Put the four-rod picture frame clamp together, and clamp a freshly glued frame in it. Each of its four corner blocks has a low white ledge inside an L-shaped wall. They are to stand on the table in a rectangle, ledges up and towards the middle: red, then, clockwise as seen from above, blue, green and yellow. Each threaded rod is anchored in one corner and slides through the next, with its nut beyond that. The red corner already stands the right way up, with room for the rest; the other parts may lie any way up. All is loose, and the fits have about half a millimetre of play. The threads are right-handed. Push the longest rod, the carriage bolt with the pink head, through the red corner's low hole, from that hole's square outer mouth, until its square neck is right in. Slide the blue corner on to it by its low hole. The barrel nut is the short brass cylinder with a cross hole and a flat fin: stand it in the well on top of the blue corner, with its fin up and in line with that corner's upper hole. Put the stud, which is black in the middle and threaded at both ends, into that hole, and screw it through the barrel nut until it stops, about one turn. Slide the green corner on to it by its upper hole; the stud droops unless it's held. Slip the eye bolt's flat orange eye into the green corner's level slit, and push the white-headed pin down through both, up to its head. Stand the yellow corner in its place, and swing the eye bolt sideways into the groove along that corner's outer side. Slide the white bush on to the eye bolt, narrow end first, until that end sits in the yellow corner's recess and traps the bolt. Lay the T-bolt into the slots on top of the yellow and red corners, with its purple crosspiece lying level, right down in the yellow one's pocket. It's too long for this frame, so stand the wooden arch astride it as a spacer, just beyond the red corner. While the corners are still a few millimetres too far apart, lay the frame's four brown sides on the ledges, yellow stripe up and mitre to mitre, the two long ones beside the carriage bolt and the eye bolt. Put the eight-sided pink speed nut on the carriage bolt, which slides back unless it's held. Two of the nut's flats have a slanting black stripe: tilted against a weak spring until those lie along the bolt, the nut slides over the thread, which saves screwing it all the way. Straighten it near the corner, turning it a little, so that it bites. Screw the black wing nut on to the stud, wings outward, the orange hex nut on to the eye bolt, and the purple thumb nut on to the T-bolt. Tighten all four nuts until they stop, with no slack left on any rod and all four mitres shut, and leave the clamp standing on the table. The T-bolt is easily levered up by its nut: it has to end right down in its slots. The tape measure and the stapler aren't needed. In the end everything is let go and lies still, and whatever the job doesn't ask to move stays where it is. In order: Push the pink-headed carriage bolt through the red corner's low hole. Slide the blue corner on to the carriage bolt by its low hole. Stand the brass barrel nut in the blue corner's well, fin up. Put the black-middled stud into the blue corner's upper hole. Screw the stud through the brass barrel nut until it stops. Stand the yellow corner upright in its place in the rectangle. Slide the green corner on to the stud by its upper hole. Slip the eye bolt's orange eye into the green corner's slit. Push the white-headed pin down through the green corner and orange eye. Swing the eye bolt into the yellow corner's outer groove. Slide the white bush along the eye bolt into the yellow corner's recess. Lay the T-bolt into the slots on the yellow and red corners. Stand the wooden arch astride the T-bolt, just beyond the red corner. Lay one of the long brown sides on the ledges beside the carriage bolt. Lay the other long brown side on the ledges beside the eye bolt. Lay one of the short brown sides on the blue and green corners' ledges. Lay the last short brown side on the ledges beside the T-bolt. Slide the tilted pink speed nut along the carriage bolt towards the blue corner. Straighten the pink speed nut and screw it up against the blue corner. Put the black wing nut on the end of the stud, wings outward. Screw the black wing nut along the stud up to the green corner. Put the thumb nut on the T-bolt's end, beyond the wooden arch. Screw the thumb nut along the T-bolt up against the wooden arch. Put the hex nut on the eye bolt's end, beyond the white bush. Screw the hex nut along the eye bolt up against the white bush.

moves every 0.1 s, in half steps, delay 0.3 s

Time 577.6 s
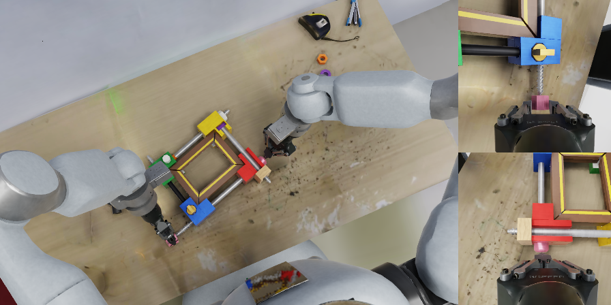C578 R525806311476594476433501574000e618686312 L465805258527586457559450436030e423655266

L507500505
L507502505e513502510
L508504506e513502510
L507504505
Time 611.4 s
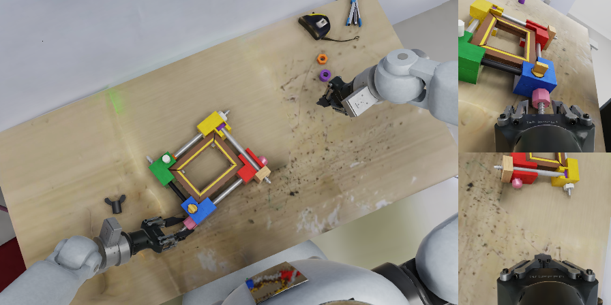C578 R556779341465593514444467576000e650665288 L476806268577557528558455433042e395688200

L502498501485500489500
L504496502493498495500
hold
L502500501500500500495
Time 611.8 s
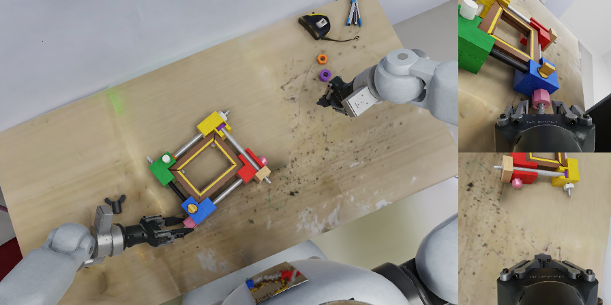C578 R556779341465593514444467576000e650665288 L476806268585550519551436442042e397693204

L500500500500500500495
L500500500500500500490
L502500501500500500490
L502500501500500500490
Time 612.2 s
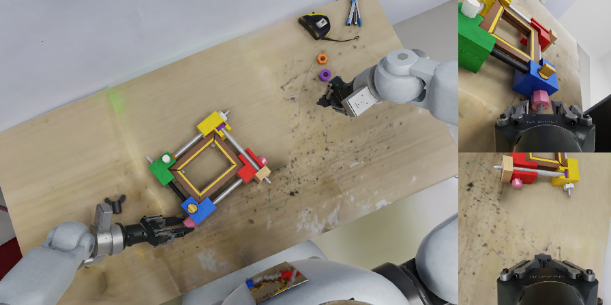C578 R556779341465593514444467576000e650665288 L477805268585549519550435443040e398693205

L500500500500500500491
L500500500500500500495
L500500500500500500495
L506496500507500505495
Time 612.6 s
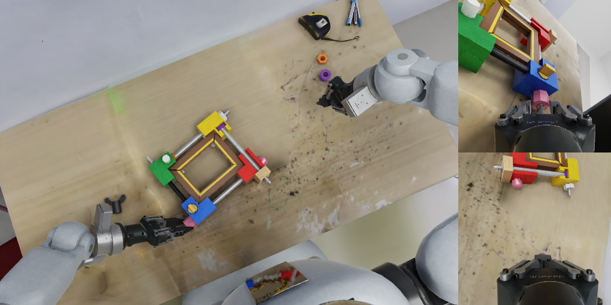C578 R556779341465593514444467576000e650665288 L477805268585549519550435443032e398693205

L512492498511500509505
L514490497519500517500
L514490497524502521500
L515490495527502520500
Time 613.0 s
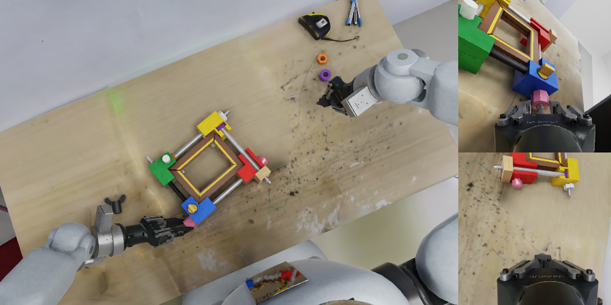C578 R556779341465593514444467576000e650665288 L477805268584551521552438441032e397692203

L514492497527502520500
L515494495525500519500
L512494496527500520500e498494462
L513494495527502520500e500496463
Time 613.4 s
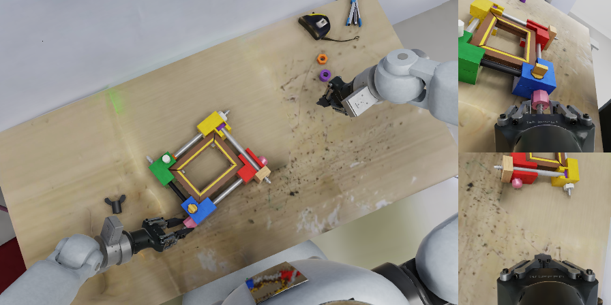C578 R556779341465593514444467576000e650665288 L476805268574560530561459432032e395687197

L513496495525502519500
L510496496525500519500
L510498496524500521500
L511498494526500521500
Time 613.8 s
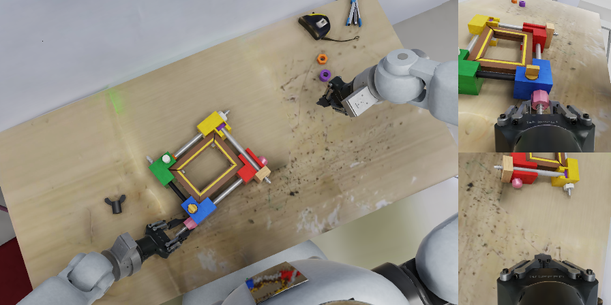C578 R556779341465593514444467576000e650665288 L476806269564564543565484426032e394686190

L509500493526502521500
L507502492524502521500
L507502494524500521500
L505504493524500521500e511522483
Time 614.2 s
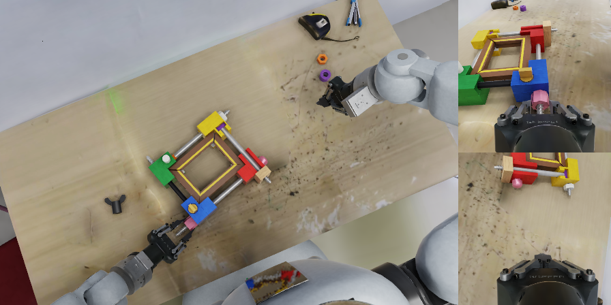C578 R556779341465593514444467576000e650665288 L476805269553564556566511425032e395686187

L504504495524500521500e513526484
L503502499517500516500
L500500500513500512500
L500500500506500507514
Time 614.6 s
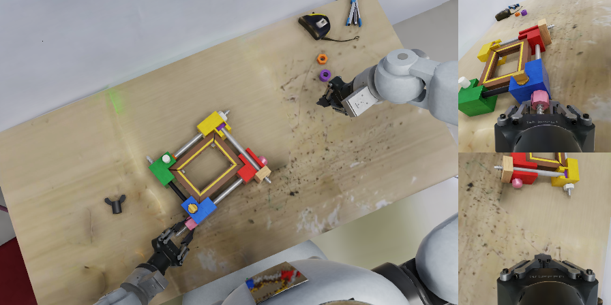C578 R556779341465593514444467576000e650665288 L476805269543560568561536430032e396689184

L502502501502500501511
L502500501500500500507
hold
hold
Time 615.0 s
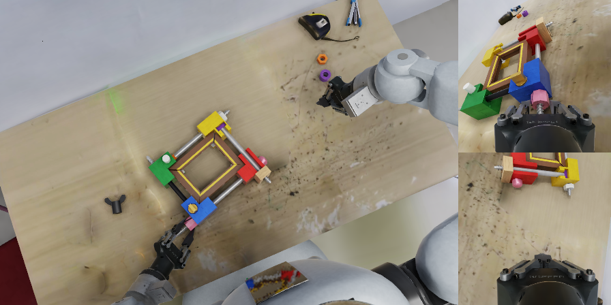C578 R556779341465593514444467576000e650665288 L476805269538557573559546433039e397691184

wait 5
L498498504496500494500
L498496506489500489500
L492496510483500484500
L494496508478500480500
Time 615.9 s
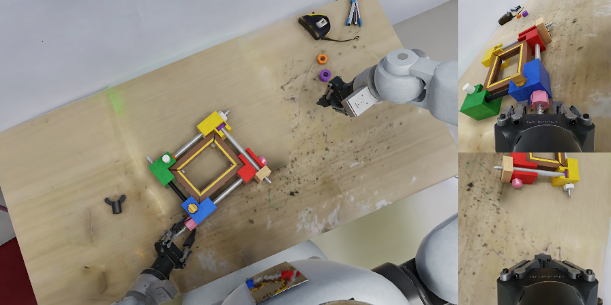C578 R556779341465593514444467576000e650665288 L476805269538557572559546433043e397691184

L492498510476500479500
L493500508476500479500
L491500507476500479500
L490502504476500479500
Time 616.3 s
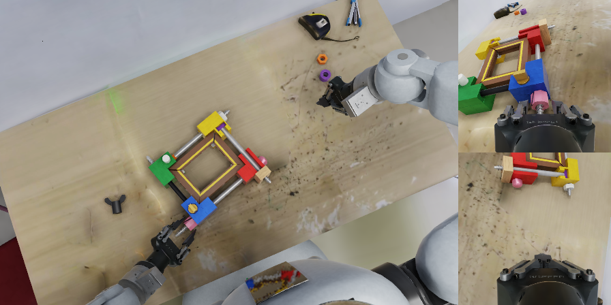C578 R556779341465593514444467576000e650665288 L476805269546562564563528428043e396688184

L487502505476498479500
L491504507476498479500e504510506
L493504508476500479500e505516509
L491506505476500479500
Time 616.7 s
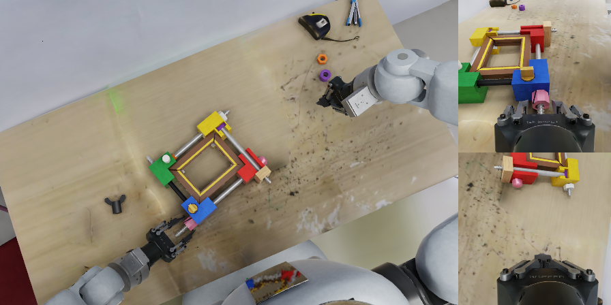C578 R556779341465593514444467576000e650665288 L476806269558564550566499425043e395686186

L491506505476500479500
L491506507474500479500
L489508506474498479500
L486508507475498481500
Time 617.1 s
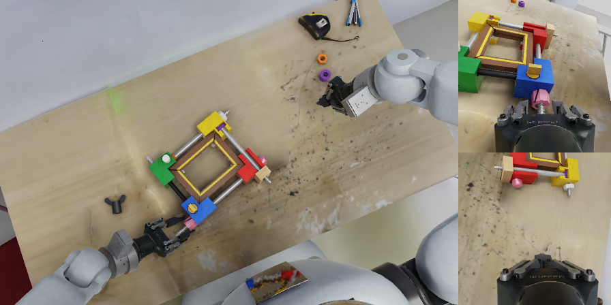C578 R556779341465593514444467576000e650665288 L476806269569562537563473427043e395689189

L490508503475500481500
L495504507476500479500
L498502504480498485500
L501498503485498489500e510518508
